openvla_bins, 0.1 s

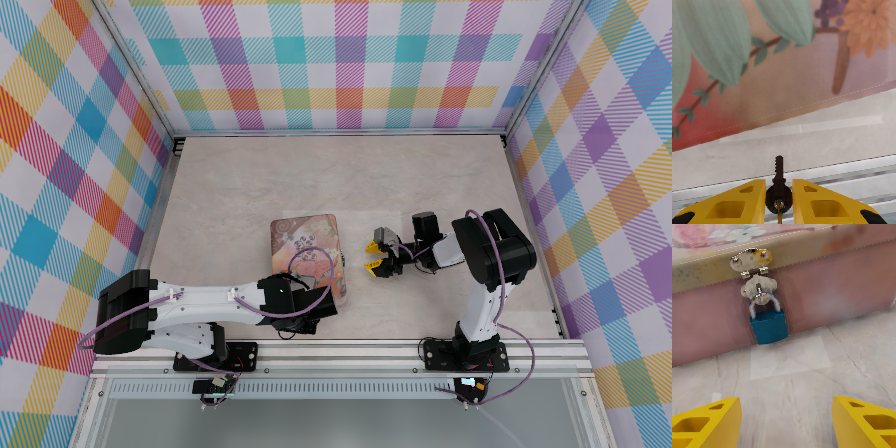R 92 94 1013, -92 15 37, 11 -80 59, 47. L -84 233 889, 9 33 94, 99 10 -12, 13. Camera 959, -1 -50 -87

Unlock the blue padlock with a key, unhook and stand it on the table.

126 129 129 127 127 127 127 129 128 128 128 128 128 0
